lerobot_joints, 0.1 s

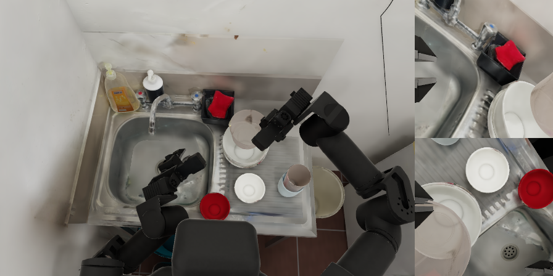R joints -67 -44 63 -92 4 -7 92, 476 -145 334, -5 25 -97, 63 76 17, 3. L joints -3 18 -40 -136 -67 75 -57, 429 108 261, 73 -21 -65, -62 -61 -50, 20. Camera 43 15 1332, 39 2 -92, 6 -100 1
{"right_j1.pos": -66.7, "right_j2.pos": -44.2, "right_j3.pos": 62.5, "right_j4.pos": -92.3, "right_j5.pos": 4.3, "right_j6.pos": -7.2, "right_j7.pos": 92.0, "right_grip.pos": 3, "left_j1.pos": -3.2, "left_j2.pos": 17.6, "left_j3.pos": -40.2, "left_j4.pos": -136.0, "left_j5.pos": -67.4, "left_j6.pos": 74.8, "left_j7.pos": -57.0, "left_grip.pos": 19}

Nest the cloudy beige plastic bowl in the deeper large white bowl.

{"right_j1.pos": -65.3, "right_j2.pos": -43.3, "right_j3.pos": 64.1, "right_j4.pos": -90.4, "right_j5.pos": 5.4, "right_j6.pos": -8.1, "right_j7.pos": 91.0, "right_grip.pos": 0, "left_j1.pos": -3.2, "left_j2.pos": 17.6, "left_j3.pos": -40.2, "left_j4.pos": -136.0, "left_j5.pos": -67.4, "left_j6.pos": 74.8, "left_j7.pos": -57.0, "left_grip.pos": 20}
